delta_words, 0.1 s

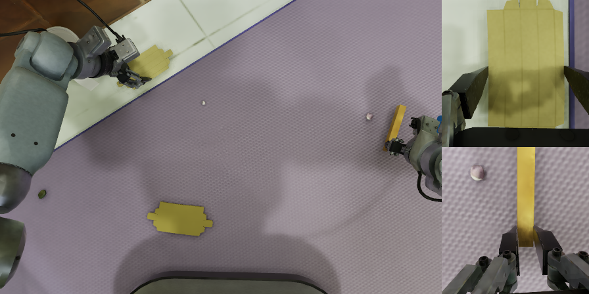R 414 813 54, 6 98 19, 96 0 -28, 17. L -244 832 273, 36 91 23, 53 1 -85, 77. Camera 860, -3 100 6, 100 3 0

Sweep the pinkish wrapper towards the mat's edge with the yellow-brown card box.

R right 0 tipaway 0 close 3 L left 5 down 1 away 3 tipaway 0 close 5
